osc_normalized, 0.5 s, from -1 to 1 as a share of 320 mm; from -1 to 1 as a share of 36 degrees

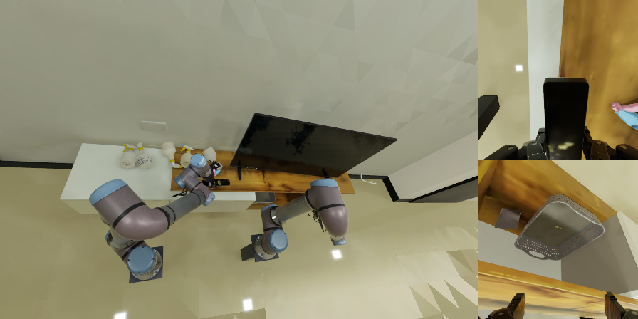R 284 -665 36, 69 45 -57, -55 84 0, 87. L 406 -32 118, -1 -41 -91, 100 -1 0, 42. Camera -119 201 1299, 49 -30 -82, -15 -95 26

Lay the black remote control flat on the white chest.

[-0.009, -0.191, -0.328, 0.007, -0.042, -0.492, -0.99, 0.026, 0.457, 0.003, -0.003, -0.001, 0.270, 0.94]
